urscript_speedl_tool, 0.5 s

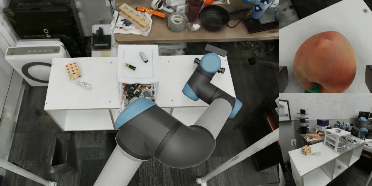R 335 998 666, 24 83 50, 90 0 -44, 85. Camera 1053, 0 89 46, 100 0 0

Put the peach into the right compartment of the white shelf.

speedl(in_tool([-0.002, 0.000, 0.023, 0.00, 0.01, 0.01]), a=5)
rq_move(1)
